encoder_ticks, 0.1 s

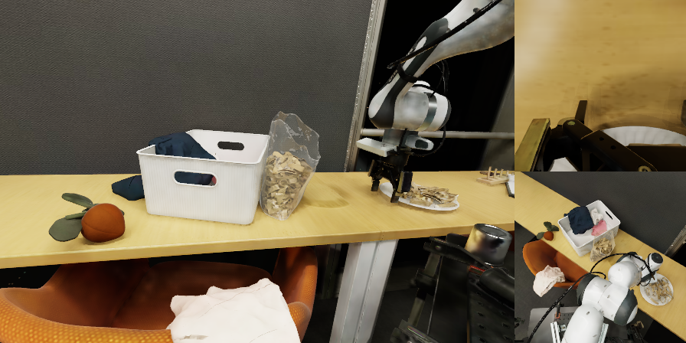R joints -25 52 -14 -94 24 143 72, 526 -407 -8, 2 5 -100, 81 -59 -1, 88. Camera 346 421 292, 62 -72 -31, -74 -67 6
1763,2645,1885,976,2326,3674,2870,88

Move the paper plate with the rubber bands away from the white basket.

1748,2656,1895,984,2337,3684,2860,88
